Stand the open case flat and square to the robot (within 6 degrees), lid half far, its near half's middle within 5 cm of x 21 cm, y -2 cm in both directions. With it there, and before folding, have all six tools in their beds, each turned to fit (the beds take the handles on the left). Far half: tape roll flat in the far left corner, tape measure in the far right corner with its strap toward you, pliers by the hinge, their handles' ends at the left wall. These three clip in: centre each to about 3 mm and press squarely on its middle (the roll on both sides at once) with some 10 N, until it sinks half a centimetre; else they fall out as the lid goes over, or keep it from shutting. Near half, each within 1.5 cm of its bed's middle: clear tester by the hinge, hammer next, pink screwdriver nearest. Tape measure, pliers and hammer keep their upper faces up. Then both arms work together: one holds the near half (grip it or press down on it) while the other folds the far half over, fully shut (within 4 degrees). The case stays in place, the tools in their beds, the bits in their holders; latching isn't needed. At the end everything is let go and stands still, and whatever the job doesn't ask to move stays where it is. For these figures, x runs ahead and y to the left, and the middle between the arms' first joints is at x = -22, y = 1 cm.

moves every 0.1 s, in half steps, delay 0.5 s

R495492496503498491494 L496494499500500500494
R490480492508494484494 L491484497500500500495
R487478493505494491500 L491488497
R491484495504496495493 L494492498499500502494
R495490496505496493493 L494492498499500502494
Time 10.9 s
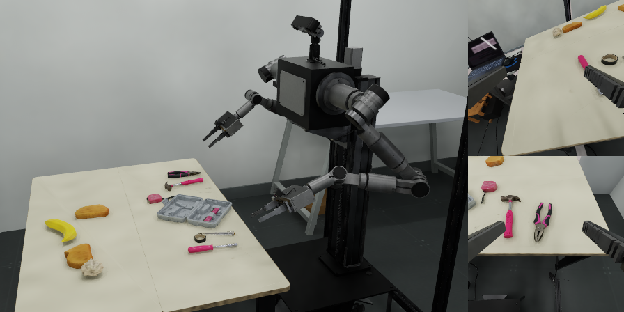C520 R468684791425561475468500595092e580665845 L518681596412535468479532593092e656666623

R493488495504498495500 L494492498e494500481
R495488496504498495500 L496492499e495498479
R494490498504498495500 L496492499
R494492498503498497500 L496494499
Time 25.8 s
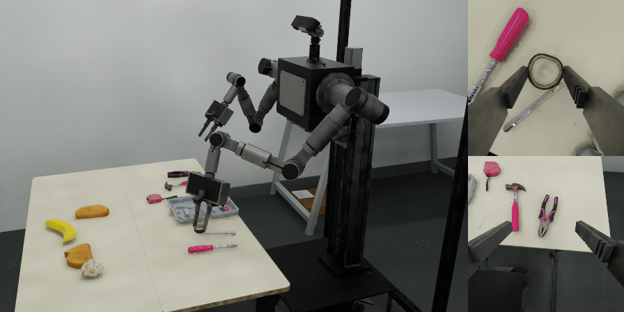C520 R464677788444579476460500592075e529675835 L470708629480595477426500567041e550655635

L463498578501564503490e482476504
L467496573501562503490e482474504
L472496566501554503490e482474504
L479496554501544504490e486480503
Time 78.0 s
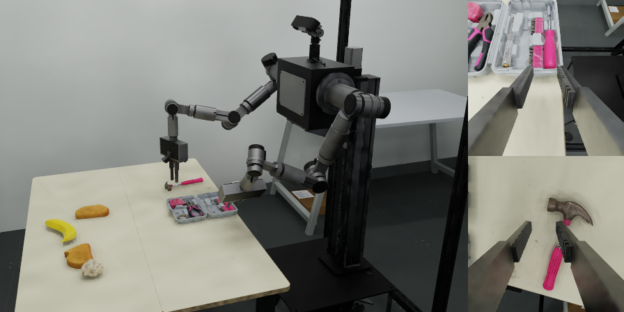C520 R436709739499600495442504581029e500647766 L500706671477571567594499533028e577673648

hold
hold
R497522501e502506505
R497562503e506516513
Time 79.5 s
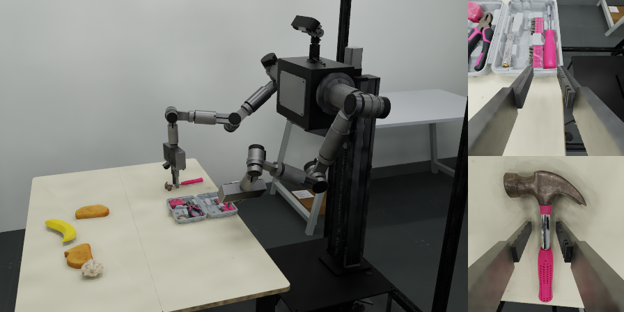C520 R436719746501600500454501589029e501649768 L500706671477571567594499533028e577673648

R500498500500500500491
R500488500
R500476500
R500478500
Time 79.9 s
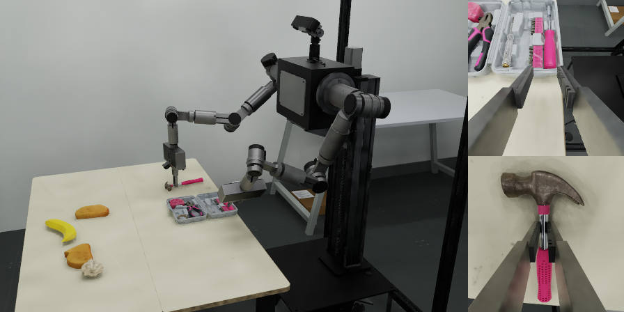C520 R436719746500600500454500589009e501649768 L500706671477571567594499533028e577673648

R500478500
R500474500
R498470499
R498478499
R500480500
R500478500
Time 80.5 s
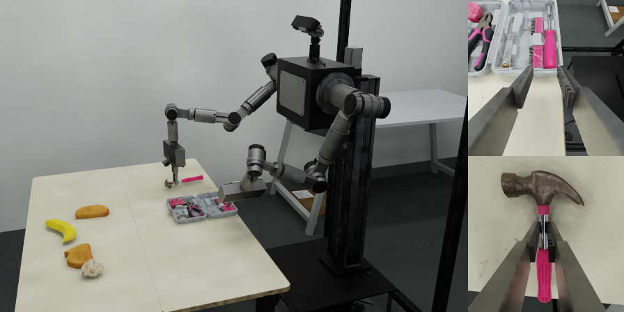C520 R436716746501600499454501589009e501649768 L500706671477571567594499533028e577673648

R499484502500546500491
R499494502500592500491
R500500500500604500491
R501500498500604500491
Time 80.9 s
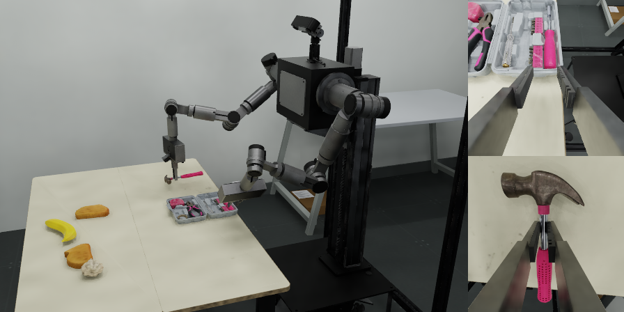C520 R436711746501600499454501589009e500647767 L500706671477571567594499533028e577673648

R501498498500604500491
R499498497500602500491
R498500499500602500491
R500500500500604500491
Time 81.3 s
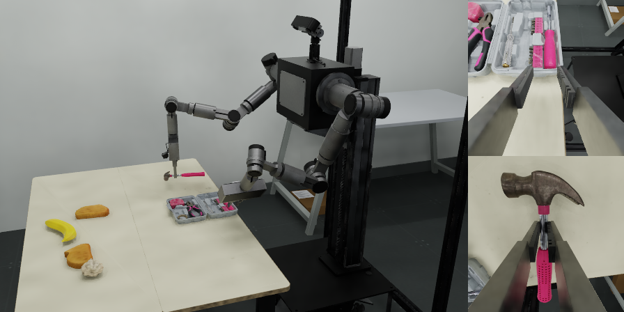C520 R436708746501600500497500600009e500645765 L500706671477571567594499533028e577673648

R501500498500558500491
R501498498500512500491
hold
hold
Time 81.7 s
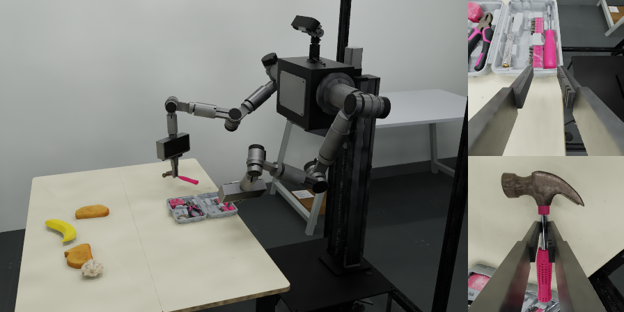C520 R436708746501600500570499572009e502643762 L500706671477571567594499533028e577673648

hold
R505500491e508504496
R524504462501502503491e521508488
R550508425501504503491e540514478
